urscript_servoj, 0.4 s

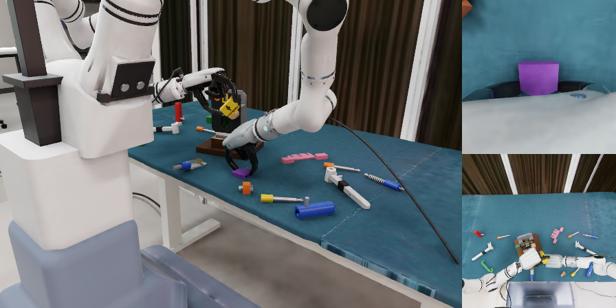R joints 53 -90 4 -58 -142 49 4, 345 -99 9, -1 0 -100, -2 100 0, 39, tips -11 95 124, -26 125 149, -24 69 86, -40 74 73, -55 78 62. L joints -56 -105 3 -66 98 83 3, 330 -56 178, 5 -76 -64, 36 -59 72, 39, tips -12 92 124, 3 128 151, 10 72 83, 28 75 80, 45 79 71. Camera -314 -648 377, 70 63 -35, 67 -74 0
servoj([0.9210, -1.5678, 0.0673, -1.0177, -2.4781, 0.8499, 0.0733]) # right
rq_move(162) # right
set_thumb([-0.011, 0.095, 0.124]) # right
set_index([-0.026, 0.125, 0.149]) # right
set_middle([-0.024, 0.069, 0.086]) # right
set_ring([-0.040, 0.074, 0.073]) # right
set_little([-0.055, 0.078, 0.062]) # right
servoj([-0.9698, -1.8247, 0.0502, -1.1558, 1.7159, 1.4463, 0.0522]) # left
rq_move(162) # left
set_thumb([-0.012, 0.092, 0.124]) # left
set_index([0.003, 0.128, 0.151]) # left
set_middle([0.010, 0.072, 0.083]) # left
set_ring([0.028, 0.075, 0.080]) # left
set_little([0.045, 0.079, 0.071]) # left

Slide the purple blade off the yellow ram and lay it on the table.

servoj([0.9115, -1.5648, 0.0747, -1.0308, -2.4762, 0.8412, 0.0590]) # right
rq_move(126) # right
set_thumb([-0.012, 0.093, 0.126]) # right
set_index([-0.026, 0.128, 0.150]) # right
servoj([-0.9698, -1.8255, 0.0501, -1.1546, 1.7159, 1.4463, 0.0538]) # left
rq_move(255) # left
set_thumb([-0.012, 0.092, 0.125]) # left
set_index([0.003, 0.127, 0.151]) # left
